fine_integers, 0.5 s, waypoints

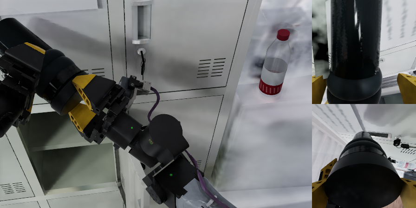R 228 -21 640, 57 73 37, 28 25 -93, 88. L 250 48 685, 90 -44 -5, -12 -35 93, 93. Camera -230 -77 1112, 66 -13 -74, -16 -99 3
22779,-2122,64003,-11654,3589,-6426,8752,24996,4783,68526,16264,6351,11285,9293

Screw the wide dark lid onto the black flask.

22787,-1927,63902,-11802,3423,-6549,4749,23203,5856,67170,16880,6482,11331,9300
